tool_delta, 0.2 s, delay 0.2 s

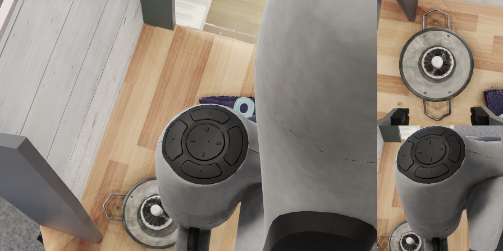R 11 741 145, -1 100 0, 14 0 99, 62. Camera 804, 0 94 33, 100 0 0

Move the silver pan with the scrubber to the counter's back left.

R515506445500499500516
